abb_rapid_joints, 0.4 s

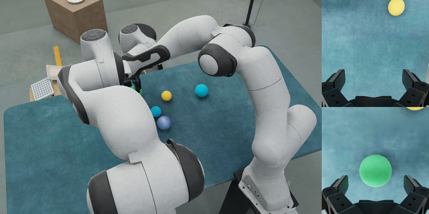R joints 22 41 8 -92 -7 132 78, 610 86 81, 0 0 -100, -100 1 0, 85. L joints -1 -41 1 -154 -1 113 45, 327 245 309, 0 -2 -100, -100 0 0, 85. Camera -383 308 1180, 59 -21 -78, -34 -94 0
T_ROB_R: MoveAbsJ [21.9,40.8,8.1,-91.5,-7.0,131.8,78.5], vmax, fine, tool0;
T_ROB_R: g_MoveTo 84.9;
T_ROB_L: MoveAbsJ [-0.8,-41.1,0.8,-154.2,-0.6,113.1,45.0], vmax, fine, tool0;
T_ROB_L: g_MoveTo 84.9;

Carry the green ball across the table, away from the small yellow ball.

T_ROB_R: MoveAbsJ [22.0,43.4,7.9,-91.2,-7.4,134.1,78.6], vmax, fine, tool0;
T_ROB_R: g_MoveTo 85.0;
